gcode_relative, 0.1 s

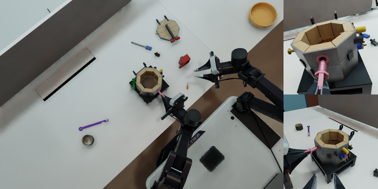R 271 -184 227, 59 77 -25, 79 -61 -1, 24. L 306 -15 128, 99 -2 -17, -6 -96 -26, 5. Camera 204 200 1200, 17 -13 -98, -69 -73 -2

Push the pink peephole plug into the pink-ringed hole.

T1 G91 G1 X0.0 Y0.0 Z0.0 A0.0 B0.0 C0.0 S24.7
T2 G91 G1 X0.5 Y0.4 Z-0.4 A0.0 B0.0 C0.0 S0.0
